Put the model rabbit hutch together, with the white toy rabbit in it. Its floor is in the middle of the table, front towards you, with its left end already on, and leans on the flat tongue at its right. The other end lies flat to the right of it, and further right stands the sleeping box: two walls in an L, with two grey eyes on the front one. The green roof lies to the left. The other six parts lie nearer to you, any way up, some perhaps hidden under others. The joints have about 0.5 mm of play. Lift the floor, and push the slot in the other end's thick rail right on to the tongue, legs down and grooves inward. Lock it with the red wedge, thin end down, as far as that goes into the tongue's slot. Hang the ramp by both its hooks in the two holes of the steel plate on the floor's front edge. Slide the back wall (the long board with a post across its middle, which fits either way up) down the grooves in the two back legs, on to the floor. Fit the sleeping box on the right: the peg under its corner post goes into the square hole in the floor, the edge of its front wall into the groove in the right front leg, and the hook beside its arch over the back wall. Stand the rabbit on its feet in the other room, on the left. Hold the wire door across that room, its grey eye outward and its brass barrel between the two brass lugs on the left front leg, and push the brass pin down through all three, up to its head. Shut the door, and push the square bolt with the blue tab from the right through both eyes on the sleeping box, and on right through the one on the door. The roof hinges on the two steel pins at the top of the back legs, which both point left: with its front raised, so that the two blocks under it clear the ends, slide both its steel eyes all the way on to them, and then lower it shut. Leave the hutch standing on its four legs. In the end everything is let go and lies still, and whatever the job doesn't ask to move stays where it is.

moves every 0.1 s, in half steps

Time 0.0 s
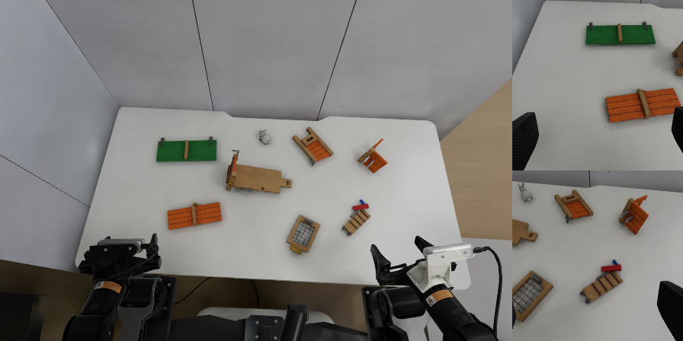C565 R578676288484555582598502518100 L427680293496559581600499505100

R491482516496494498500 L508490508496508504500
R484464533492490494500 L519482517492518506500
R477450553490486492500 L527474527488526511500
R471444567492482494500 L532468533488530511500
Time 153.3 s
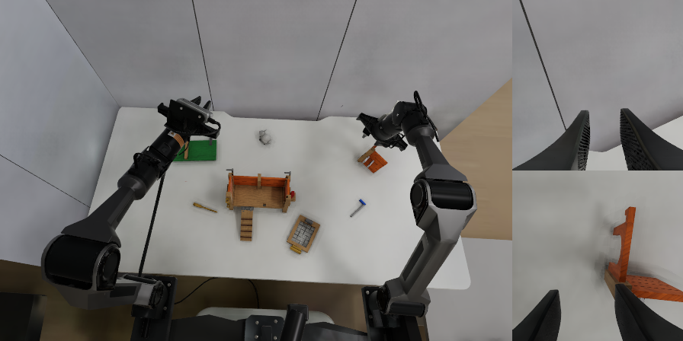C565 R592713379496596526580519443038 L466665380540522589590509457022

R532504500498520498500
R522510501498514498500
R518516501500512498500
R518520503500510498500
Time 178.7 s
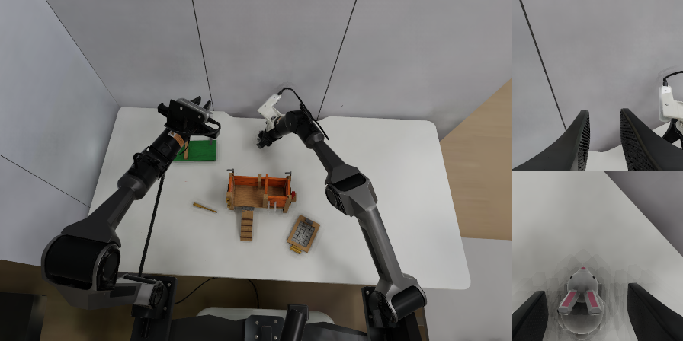C565 R508736397461586532565502576056 L466665380540522589590509457022

R496510498
R496508496
R496510496
R496510496
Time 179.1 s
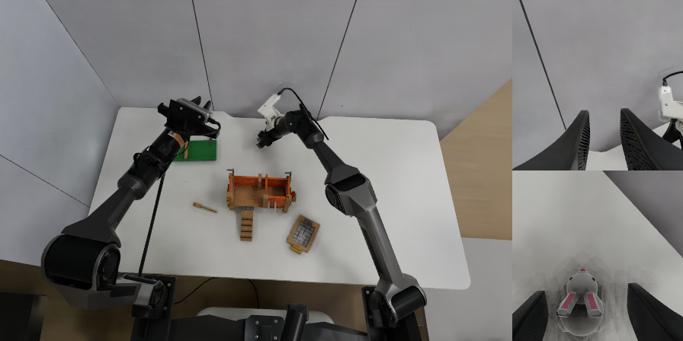C565 R507736397461586532565502576056 L466665380540522589590509457022

R496508496
R498506496
hold
hold
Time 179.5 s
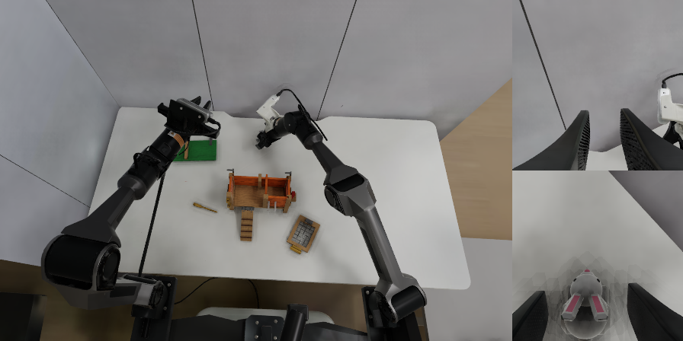C565 R507737397461587532565502576056 L466665380540522589590509457022

hold
hold
hold
R500500500500500500495
R500498500500500500495
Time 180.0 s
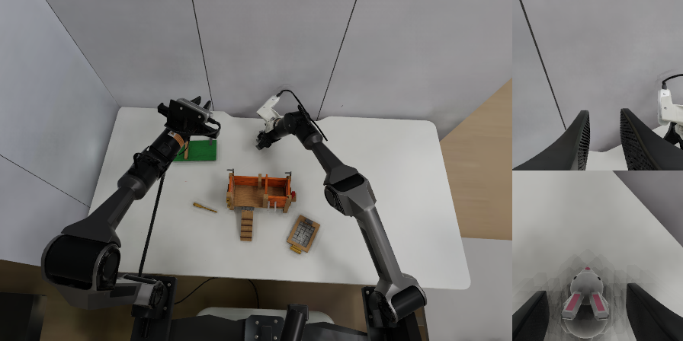C565 R507737396462587531565502576053 L466665380540522589590509457022

R500498500500500500492
R500498500502500500492
R500498500500500500492
R500496502500500500492
